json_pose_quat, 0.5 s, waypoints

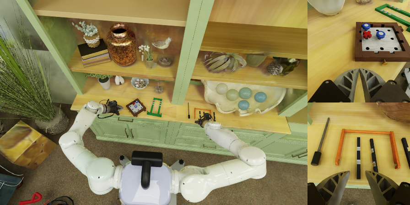R 511 -387 49, 64 1 -77, 1 -100 0, 25. L 584 276 38, 50 -56 -66, -74 -67 1, 0. Camera -100 -33 1222, 54 3 -84, 7 -100 1
{"right": {"position": [0.511, -0.387, 0.049], "rotation": [0.002, -0.940, -0.003, -0.341], "gripper": 0.025}, "left": {"position": [0.584, 0.276, 0.038], "rotation": [0.170, 0.834, -0.366, 0.376], "gripper": 0.000}}

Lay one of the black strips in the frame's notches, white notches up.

{"right": {"position": [0.522, -0.388, 0.012], "rotation": [0.003, -0.940, -0.004, -0.341], "gripper": 0.024}, "left": {"rotation": [0.169, 0.834, -0.366, 0.377]}}
